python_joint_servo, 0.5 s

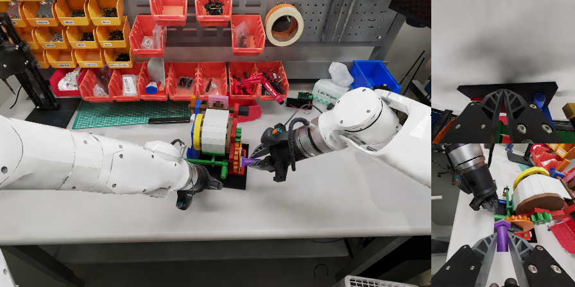R joints 25 -46 -25 -89 60 19 48, 511 -22 138, 19 63 -75, 97 -2 23, 19. L joints -46 -64 70 -109 30 -6 -9, 516 106 24, 49 -26 -83, 31 95 -11, 0. Camera 85 38 672, 67 7 -74, 10 -99 0
right.servo_j([0.432, -0.805, -0.435, -1.545, 1.056, 0.325, 0.832])
right.gripper.move(0.019)
left.servo_j([-0.798, -1.116, 1.219, -1.906, 0.526, -0.098, -0.165])
left.gripper.move(0.000)

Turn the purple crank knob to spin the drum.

right.servo_j([0.430, -0.859, -0.424, -1.425, 1.054, 0.295, 0.862])
right.gripper.move(0.000)
left.servo_j([-0.785, -1.119, 1.233, -1.914, 0.530, -0.119, -0.161])
